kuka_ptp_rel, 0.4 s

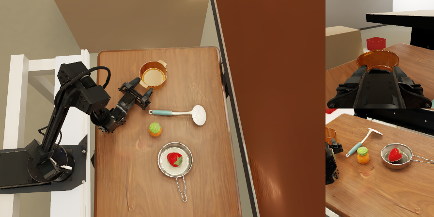R joints 34 37 58 168 90 -177, 252 203 38, 70 71 -9, 71 -70 -4, 44. Camera 277 -122 829, 3 30 -95, 100 -10 0

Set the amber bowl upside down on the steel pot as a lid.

PTP_REL {A1 0.14, A2 0.13, A3 -0.01, A4 0.52, A5 0.22, A6 -0.06}
GRIP(39.8)
